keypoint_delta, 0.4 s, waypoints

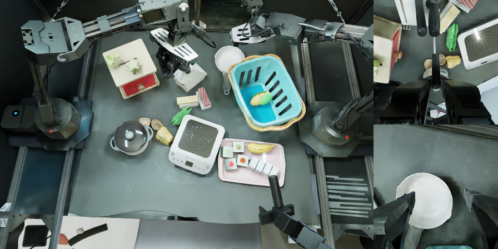R 186 806 608, -23 88 42, 96 14 24, 63. L -71 704 414, -20 92 -33, 72 -9 -69, 11. Camera 909, -1 94 34, 100 1 0

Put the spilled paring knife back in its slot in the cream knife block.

R500500500500500500500499500 L502503500490501509506499493
